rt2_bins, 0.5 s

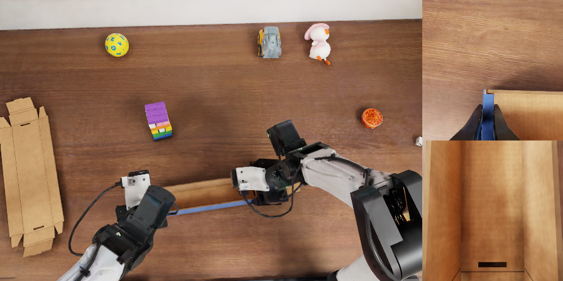R 243 -77 14, -6 50 -87, 99 11 0, 61. L 219 179 47, 59 9 -80, 14 -99 -1, 9. Camera 33 30 896, 37 -1 -93, -3 -100 0

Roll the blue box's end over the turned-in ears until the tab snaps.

0 128 128 128 128 128 128 108 128 127 128 129 128 127 255
